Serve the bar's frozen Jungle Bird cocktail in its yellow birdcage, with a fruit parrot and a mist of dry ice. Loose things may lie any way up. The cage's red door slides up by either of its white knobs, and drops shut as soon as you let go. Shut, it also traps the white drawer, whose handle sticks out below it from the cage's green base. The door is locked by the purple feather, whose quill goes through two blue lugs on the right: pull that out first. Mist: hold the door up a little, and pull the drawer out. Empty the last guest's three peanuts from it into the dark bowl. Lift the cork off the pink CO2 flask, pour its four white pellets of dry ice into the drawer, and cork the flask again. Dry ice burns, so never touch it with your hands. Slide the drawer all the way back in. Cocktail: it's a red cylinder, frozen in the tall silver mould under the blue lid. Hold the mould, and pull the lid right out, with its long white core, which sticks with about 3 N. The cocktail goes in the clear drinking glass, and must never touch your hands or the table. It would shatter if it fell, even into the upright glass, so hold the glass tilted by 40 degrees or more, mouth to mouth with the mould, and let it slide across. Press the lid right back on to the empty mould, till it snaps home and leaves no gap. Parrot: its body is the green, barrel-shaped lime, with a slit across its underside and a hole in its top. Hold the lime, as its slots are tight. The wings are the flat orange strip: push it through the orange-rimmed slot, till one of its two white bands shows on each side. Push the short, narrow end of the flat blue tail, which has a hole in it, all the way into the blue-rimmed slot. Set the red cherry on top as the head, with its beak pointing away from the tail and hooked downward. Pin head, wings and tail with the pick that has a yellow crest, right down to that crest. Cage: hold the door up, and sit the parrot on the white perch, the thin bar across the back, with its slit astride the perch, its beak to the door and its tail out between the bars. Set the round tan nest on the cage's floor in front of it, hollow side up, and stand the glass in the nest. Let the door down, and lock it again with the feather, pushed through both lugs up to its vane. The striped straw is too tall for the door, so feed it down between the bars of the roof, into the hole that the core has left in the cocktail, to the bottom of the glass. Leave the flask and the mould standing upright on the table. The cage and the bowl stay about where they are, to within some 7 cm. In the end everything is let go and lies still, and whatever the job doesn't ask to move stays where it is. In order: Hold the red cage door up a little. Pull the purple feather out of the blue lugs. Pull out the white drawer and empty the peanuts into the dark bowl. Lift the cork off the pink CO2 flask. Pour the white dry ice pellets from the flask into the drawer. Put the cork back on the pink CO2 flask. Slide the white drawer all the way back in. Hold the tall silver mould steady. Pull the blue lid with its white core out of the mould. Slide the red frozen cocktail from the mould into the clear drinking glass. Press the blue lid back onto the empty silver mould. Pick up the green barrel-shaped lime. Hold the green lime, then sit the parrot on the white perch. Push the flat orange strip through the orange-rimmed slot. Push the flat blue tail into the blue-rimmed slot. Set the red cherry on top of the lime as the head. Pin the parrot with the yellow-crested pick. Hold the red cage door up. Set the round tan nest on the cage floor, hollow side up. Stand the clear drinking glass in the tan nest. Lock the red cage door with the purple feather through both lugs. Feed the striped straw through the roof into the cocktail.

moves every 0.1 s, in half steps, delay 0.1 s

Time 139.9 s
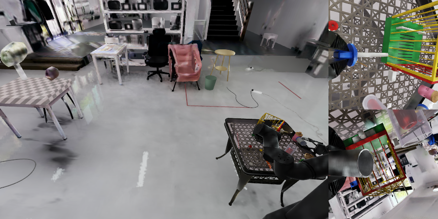C537 R779742466431503572527408529041e889693400 L699740459551578536569488428012e647675359

L548468453494492498490
L529478470e500500487
L531480471496496499490e501504492
L545474463493492495490
L551468456492492497490
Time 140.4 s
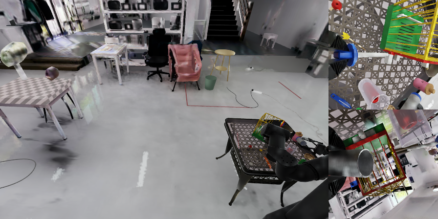C537 R779742466431503572527408529041e889693400 L709734449550579535573483434012e646673356

L529480472496496501490
L533480471496496499490
L544476464493490495490
L552474459493492495490
L533484473496496499490
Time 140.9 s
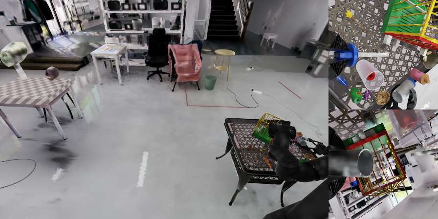C537 R779742466431503572527408529041e889693400 L720728439550580534578476441012e646672355

L539486473494494498490
L551482469492488497490
L563478465491490495490
L539486478495494496490
L543490481495494496490
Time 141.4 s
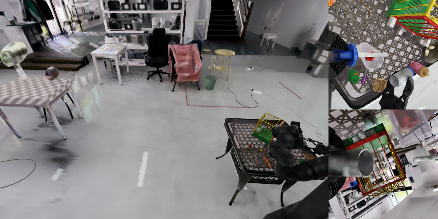C537 R779742466431503572527408529041e889693400 L732724431550580532581470450012e647675358

L555490475491488497490
L571488467489488494490
L546492478493492495490
L548500485491492495490
L561506489489486494490
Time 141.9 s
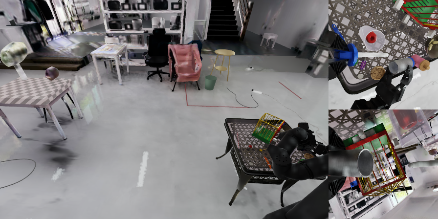C537 R779742466431503572527408529041e889693400 L744722426549581531585464462012e649681363

L577506480486486491490
L548504483491492495490
L544508496493494495490e533546522
L542514512492492497490e538550530
L545516509491494495490
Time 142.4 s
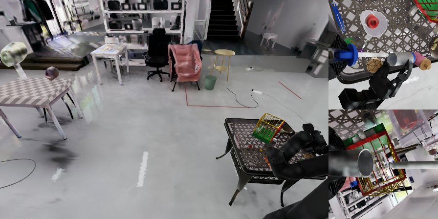C537 R779742466431503572527408529041e889693400 L759724425550582529586456475012e657693370

L525510507496494499490
L515508512
L511510517
L508510520e501494522
L507506517e497488520
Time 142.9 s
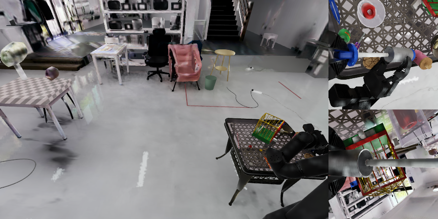C537 R779742466431503572527408529041e889693400 L764726428550582529587455478012e662699374

L506504515
L506504515
L506504515
L506504515
L504502508
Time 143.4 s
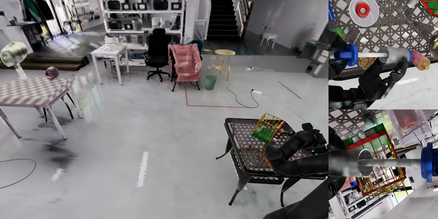C537 R779742466431503572527408529041e889693400 L765728432549582529587455478012e663698378

Le494490506
Le492488506
hold
hold
hold
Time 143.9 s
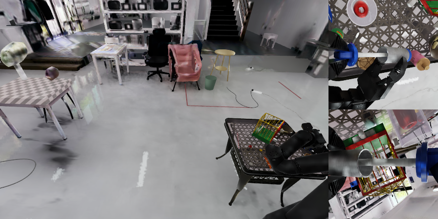C537 R779742466431503572527408529041e889693400 L765728432549582529587455478012e663697380

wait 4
L507508517498502499490
L512514534498504499490
L514516539
L512514532
L511512523
L506508513
